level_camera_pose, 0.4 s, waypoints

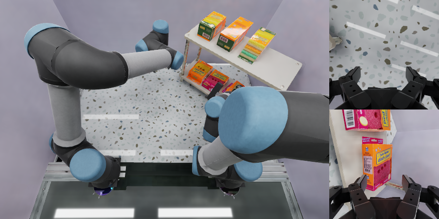R 367 677 456, 61 55 57, 40 -84 38, 63. L -17 747 693, 0 100 1, -95 0 -32, 82. Camera 852, 0 88 48, 100 0 0
R592669364561555557540416538063 L496687423500600501405500468082

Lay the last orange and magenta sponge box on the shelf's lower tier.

R589663360561555557540416537063
